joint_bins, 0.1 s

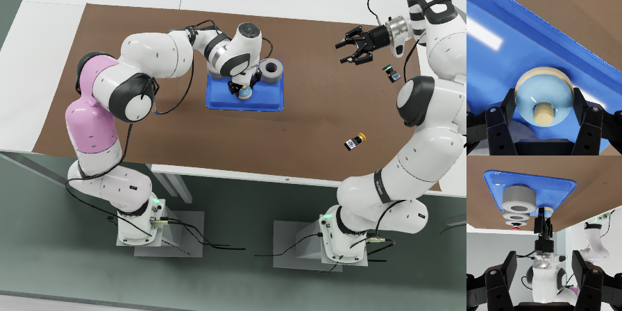R joints -19 21 4 -98 52 81 51, 562 -317 211, -21 87 -45, -97 -24 -1, 64. L joints -16 20 -30 -111 14 129 97, 478 27 45, 0 0 -100, -56 83 0, 67. Camera -214 19 1117, 35 2 -94, 9 -100 1

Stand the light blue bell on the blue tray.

129 126 127 127 125 132 132 187 128 129 128 128 129 129 127 78
